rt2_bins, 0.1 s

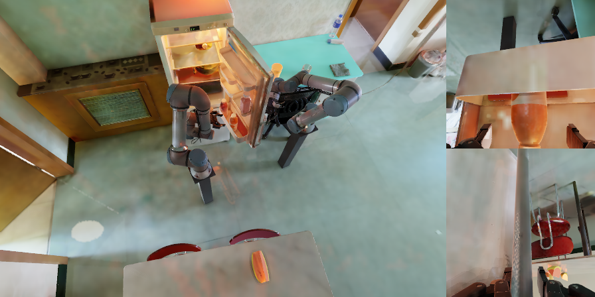R 68 -91 179, -59 64 -50, -74 -67 1, 33. L 267 137 87, -23 -90 -37, 97 -24 0, 88. Camera -668 588 1579, 42 -20 -88, -43 -90 0

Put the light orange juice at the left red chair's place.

0 128 128 128 128 128 128 158 127 126 127 128 128 128 0
